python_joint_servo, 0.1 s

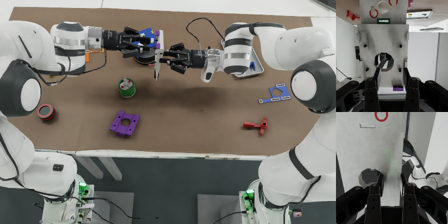R joints -10 19 31 -128 103 100 31, 457 34 220, -7 99 14, -100 -7 -2, 30. L joints -4 3 -7 -132 -91 105 -47, 504 95 236, 5 -99 -16, 100 6 -1, 42. Camera -181 9 1031, 44 0 -90, 3 -100 2
right.servo_j([-0.172, 0.325, 0.539, -2.231, 1.794, 1.752, 0.534])
right.gripper.move(0.030)
left.servo_j([-0.078, 0.048, -0.130, -2.297, -1.593, 1.825, -0.819])
left.gripper.move(0.042)

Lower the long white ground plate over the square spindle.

right.servo_j([-0.178, 0.310, 0.539, -2.247, 1.791, 1.748, 0.539])
right.gripper.move(0.000)
left.servo_j([-0.080, 0.096, -0.131, -2.265, -1.611, 1.830, -0.789])
left.gripper.move(0.041)
